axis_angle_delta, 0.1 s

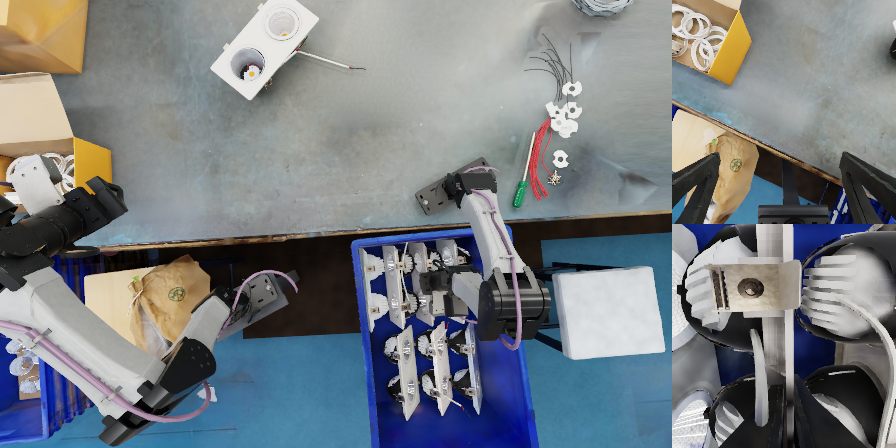R -234 -165 120, -9 25 -96, 38 90 20, 5. L 274 358 634, 47 -1 -88, 2 -100 2, 90. Camera -2 0 1179, 8 0 -100, -48 -88 -4

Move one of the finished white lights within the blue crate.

right position: -0.8 0.1 0.2; rotation: -0.04 0.45 0.89 2.7; gripper: 0.0
left position: 0.0 0.0 0.0
